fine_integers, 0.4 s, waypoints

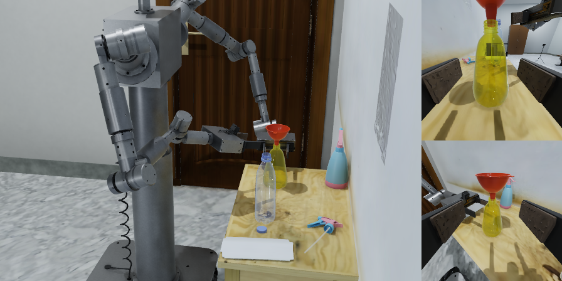R 390 -7 197, 76 60 -24, 62 -79 -1, 78. L 475 121 102, 9 -100 0, -100 -9 0, 77. Base. Camera 583 -1804 931, -17 91 -38, 98 18 0
39016,-721,19730,-20746,-7127,-16261,7760,47458,12058,10167,12758,-11675,12756,7688,0,0,0

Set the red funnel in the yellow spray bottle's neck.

done
